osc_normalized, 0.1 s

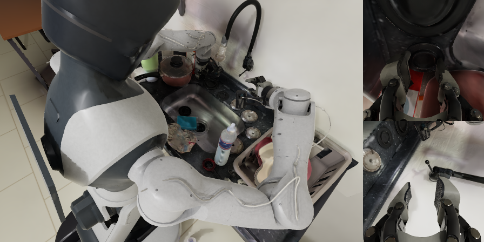R 567 -79 221, 34 84 -42, 16 39 91, 38. L 611 259 27, 13 15 -98, -97 -17 -16, 36. Camera -55 -353 777, 39 45 -81, 77 -64 1

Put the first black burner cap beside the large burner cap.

[0.000, 0.000, 0.000, 0.000, 0.000, 0.000, 0.37, 0.000, 0.000, -0.004, 0.000, 0.000, 0.000, 1.00]
